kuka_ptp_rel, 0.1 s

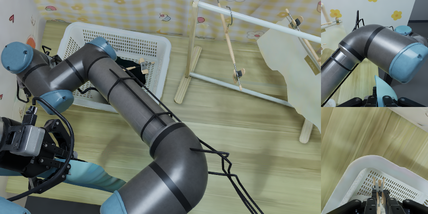R joints 137 -31 51 -110 -105 111, 525 370 92, 19 -18 -96, 89 44 10, 15. L joints 79 -129 111 -78 -129 -102, 214 200 531, -4 -64 -77, -100 5 2, 6. Camera 124 40 1255, 29 4 -96, 12 -99 0

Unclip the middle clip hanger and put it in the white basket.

R: PTP_REL {A1 -0.01, A2 -0.04, A3 0.06, A4 -0.08, A5 0.04, A6 -0.07}
R: GRIP(35.7)
L: GRIP(0.0)
